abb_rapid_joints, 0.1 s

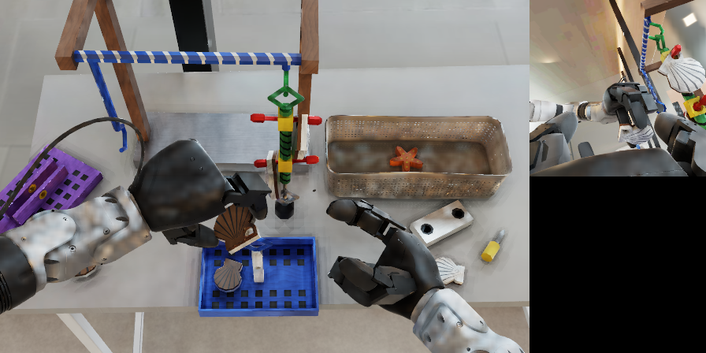R joints -9 -36 27 -5 79 16 -7, 295 -52 147, 10 76 64, 94 13 -31, 71, tips -26 56 126, -25 138 118, -53 60 57. L joints -61 66 -80 -3 9 -15 25, 308 66 132, 17 -40 -90, 35 -83 43, 47, tips 4 54 129, 5 110 133, 42 40 58. Camera -3 -1 702, 55 5 -83, 6 -100 -2
T_ROB_R: MoveAbsJ [-9.0,-36.3,27.3,-4.9,78.6,15.9,-7.0], vmax, fine, tool0;
T_ROB_R: g_MoveTo 71.4;
T_ROB_R: Set_thumb [-25.8,55.7,125.9];
T_ROB_R: Set_index [-24.9,138.0,118.0];
T_ROB_R: Set_middle [-53.3,59.9,56.5];
T_ROB_L: MoveAbsJ [-61.0,66.4,-80.4,-2.9,8.9,-15.4,25.1], vmax, fine, tool0;
T_ROB_L: g_MoveTo 47.0;
T_ROB_L: Set_thumb [4.3,54.4,128.9];
T_ROB_L: Set_index [4.7,110.4,133.1];
T_ROB_L: Set_middle [42.3,40.4,58.5];

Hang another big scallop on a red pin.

T_ROB_R: MoveAbsJ [-8.9,-36.3,27.3,-4.9,78.5,15.9,-7.0], vmax, fine, tool0;
T_ROB_R: g_MoveTo 77.8;
T_ROB_R: Set_thumb [-25.8,56.1,125.9];
T_ROB_R: Set_middle [-53.3,59.9,56.4];
T_ROB_L: MoveAbsJ [-60.4,62.8,-78.1,-5.4,5.2,-12.2,28.9], vmax, fine, tool0;
T_ROB_L: g_MoveTo 0.0;
T_ROB_L: Set_thumb [4.3,54.3,128.9];
T_ROB_L: Set_index [4.8,110.6,133.2];
